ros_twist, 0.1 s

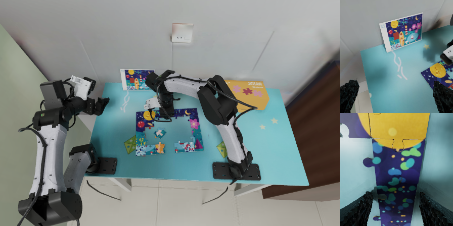R 274 3 13, -1 -2 -100, 99 13 -1, 60. L 231 282 198, 76 -33 -57, -39 -92 1, 94. Camera -195 -25 826, 50 1 -87, 4 -100 1

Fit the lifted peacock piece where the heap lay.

right_twist: {linear: {x: 0.038, y: 0.047, z: 0.219}, angular: {x: 0.41, y: -0.36, z: 0.01}}
right_gripper: {position: 0.062}
left_twist: {linear: {x: 0.000, y: 0.000, z: 0.000}, angular: {x: 0.00, y: 0.00, z: 0.00}}
left_gripper: {position: 0.094}
